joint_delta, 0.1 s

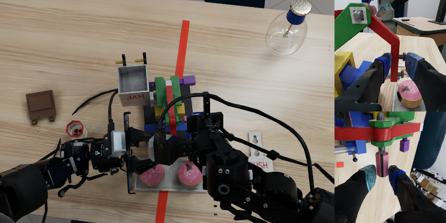R joints 36 43 -68 123 3 26 -66, 284 -51 197, 62 23 -75, 74 14 66, 15. L joints -25 -27 70 50 -8 -30 -66, 240 -8 143, 20 -97 12, -98 -21 0, 19. Camera 60 -25 895, 32 4 -95, 12 -99 0

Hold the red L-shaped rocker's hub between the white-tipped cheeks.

R497492496501493496490485 L500500500500500500500484
